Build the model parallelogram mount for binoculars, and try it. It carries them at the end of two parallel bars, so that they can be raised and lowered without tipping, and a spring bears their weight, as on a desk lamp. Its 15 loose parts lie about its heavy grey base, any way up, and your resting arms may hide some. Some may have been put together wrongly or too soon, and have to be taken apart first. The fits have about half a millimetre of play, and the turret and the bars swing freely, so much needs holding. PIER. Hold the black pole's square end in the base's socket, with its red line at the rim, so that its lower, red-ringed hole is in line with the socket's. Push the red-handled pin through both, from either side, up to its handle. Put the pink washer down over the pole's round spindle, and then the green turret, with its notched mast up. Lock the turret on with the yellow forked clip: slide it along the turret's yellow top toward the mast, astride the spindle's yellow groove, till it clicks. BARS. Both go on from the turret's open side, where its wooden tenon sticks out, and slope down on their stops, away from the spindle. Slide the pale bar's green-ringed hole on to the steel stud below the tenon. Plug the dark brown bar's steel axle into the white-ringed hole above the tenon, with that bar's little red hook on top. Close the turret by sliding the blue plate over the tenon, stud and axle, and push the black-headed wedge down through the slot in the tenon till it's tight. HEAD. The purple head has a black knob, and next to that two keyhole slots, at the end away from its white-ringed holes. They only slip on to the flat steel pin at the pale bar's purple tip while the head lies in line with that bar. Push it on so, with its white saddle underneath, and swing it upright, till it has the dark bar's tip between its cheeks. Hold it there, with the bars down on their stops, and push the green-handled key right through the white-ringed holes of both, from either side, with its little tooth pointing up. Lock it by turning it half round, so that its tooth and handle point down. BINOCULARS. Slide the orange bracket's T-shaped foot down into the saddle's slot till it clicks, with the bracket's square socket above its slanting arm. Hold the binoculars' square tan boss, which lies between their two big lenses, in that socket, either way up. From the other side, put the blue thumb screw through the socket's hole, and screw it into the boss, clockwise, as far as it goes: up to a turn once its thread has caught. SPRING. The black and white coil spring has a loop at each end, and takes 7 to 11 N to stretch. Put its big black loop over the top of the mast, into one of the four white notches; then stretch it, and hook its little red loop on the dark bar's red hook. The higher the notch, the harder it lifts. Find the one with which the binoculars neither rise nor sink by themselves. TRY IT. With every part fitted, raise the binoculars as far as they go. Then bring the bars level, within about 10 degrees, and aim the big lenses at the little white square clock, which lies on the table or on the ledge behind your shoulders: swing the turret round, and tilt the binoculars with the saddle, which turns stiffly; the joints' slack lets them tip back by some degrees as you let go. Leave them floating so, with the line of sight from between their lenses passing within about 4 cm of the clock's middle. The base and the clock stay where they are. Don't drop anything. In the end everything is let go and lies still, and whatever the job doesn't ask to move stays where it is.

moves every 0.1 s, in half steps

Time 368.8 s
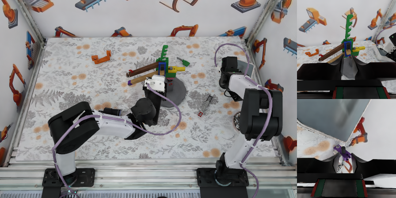C561 R616719379567568528564427524042 L513683380518486597598496481027

R510538502489496505500
R508534503491496506500
R506530502491496506500
R504530501491496506500
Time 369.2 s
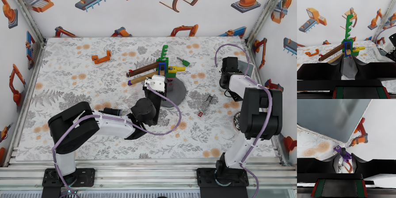C561 R617720380567568528564427524042 L513683380518486597598496481027

R506530499489496505500
R506530499489496505500
R506526499492496504500
R502516501495496504500
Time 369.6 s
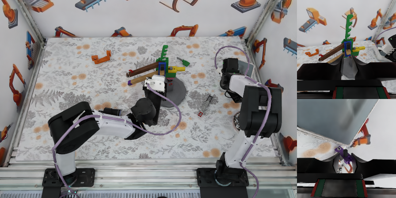C561 R618723379566570526565429527042 L513683380518486597598496481027

R499506502
hold
hold
hold
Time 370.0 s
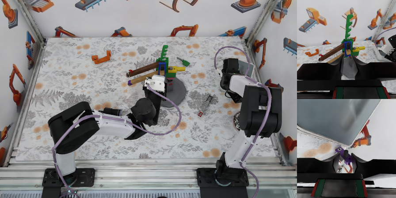C561 R618724379565571527565430528042 L513683380518486597598496481027

hold
R500500500500502500460
R500500500500502500460
R500498500501502498478
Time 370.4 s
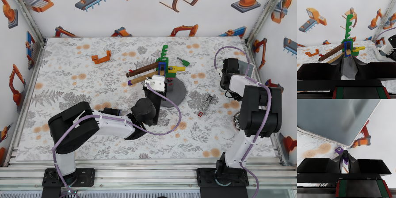C561 R618724380565571527565429529016 L513683380518486597598496481027

R498500499500502500485
R498500499500502500485
R498500499500500500485
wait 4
R498490499 L493502503494506513533
R500478497 L485504507487514525533
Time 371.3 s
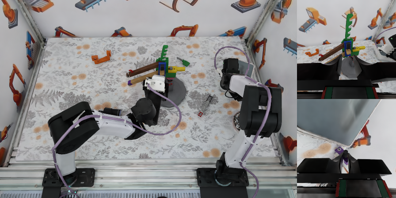C561 R618724380565571527565429529016 L513683380519487597598497481039

R500468497 L478506511477522533520
R500458497 L470504518472526534500
R494446501503500502490 L466516520464528534500
R491436503508498506490 L467534519457530533500
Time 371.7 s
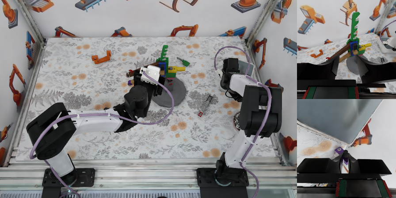C561 R617723378565573524566431531016 L505683384527502596596509473059

R482422505515494510490 L467538516451532529500
R477412501518492513490 L465530515448530522500
R467400502522488518490 L460520509445528515500
R457394502523486523490 L456518503444526510500
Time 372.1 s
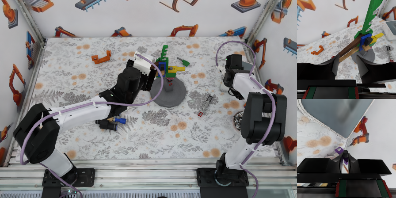C561 R615715377559575529570434530016 L497688390534528590592512462059

R444394500524482529490 L455518495445524505500
R435396499526480533490 L456518489447522502500
R442414496521482529490 L471510482457520499500
R436420494520480531490 L471502482457518495500
